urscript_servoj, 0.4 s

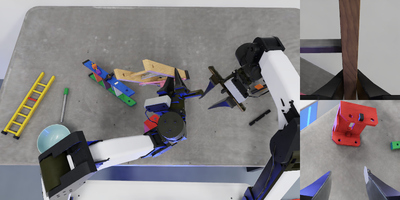R joints 6 111 100 -95 -44 -137, 307 -159 181, -29 66 -69, 75 60 26, 37. L joints -64 112 67 62 -63 -18, 359 -48 268, 100 1 9, -5 -84 55, 12. Camera 13 15 839, 41 1 -91, 2 -100 0
servoj([0.0976, 1.9406, 1.7490, -1.6559, -0.7602, -2.3922]) # right
rq_move(148) # right
servoj([-1.1100, 1.9477, 1.1613, 1.0829, -1.0914, -0.3218]) # left
rq_move(221) # left

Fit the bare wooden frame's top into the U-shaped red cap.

servoj([0.2012, 1.9344, 2.1544, -1.6683, -0.7650, -2.0504]) # right
rq_move(133) # right
servoj([-1.1446, 2.0169, 1.1996, 1.1812, -1.1453, -0.3439]) # left
rq_move(255) # left
